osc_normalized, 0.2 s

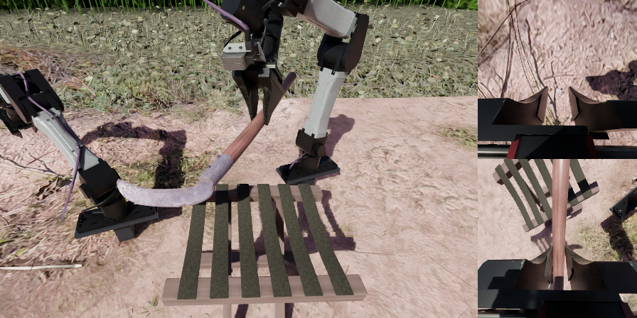R -119 -58 388, -50 35 -80, 69 71 -12, 26. L 538 662 138, 62 40 -67, 55 -84 1, 45. Camera -545 139 623, 76 -27 -59, -33 -94 0

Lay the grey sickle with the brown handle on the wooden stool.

[-0.281, 0.089, 0.001, -0.008, -0.014, 0.121, 1.00, 0.002, 0.000, 0.000, 0.000, 0.000, 0.000, -0.04]
